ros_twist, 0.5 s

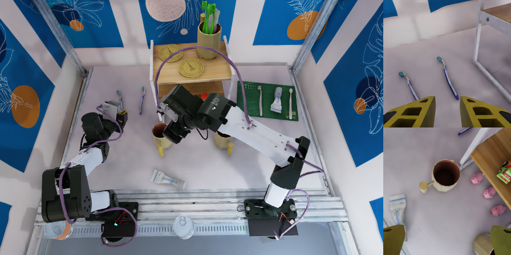R 232 44 297, 39 40 -83, 83 -55 12, 77. L 375 289 167, 91 -29 -30, -32 -94 -8, 20. Camera -164 -7 960, 50 0 -87, -2 -100 -1

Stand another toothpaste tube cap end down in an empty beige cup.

right_twist: {linear: {x: -0.050, y: 0.053, z: -0.081}, angular: {x: -0.17, y: 0.16, z: 0.09}}
right_gripper: {position: 0.076}
left_twist: {linear: {x: 0.000, y: 0.000, z: 0.000}, angular: {x: 0.00, y: 0.00, z: 0.00}}
left_gripper: {position: 0.021}
